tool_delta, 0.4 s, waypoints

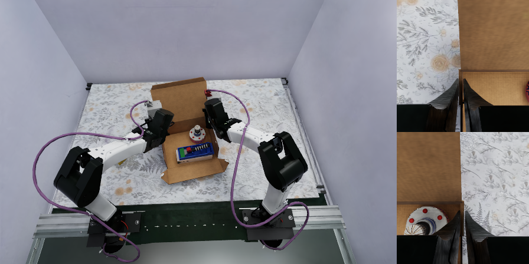R 50 811 573, -18 57 80, 97 0 22, 5. L -182 812 520, -18 59 79, 97 0 23, 5. Camera 913, 0 85 53, 100 1 0

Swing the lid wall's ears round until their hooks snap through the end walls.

R500501501500500500539 L501499501500501500531
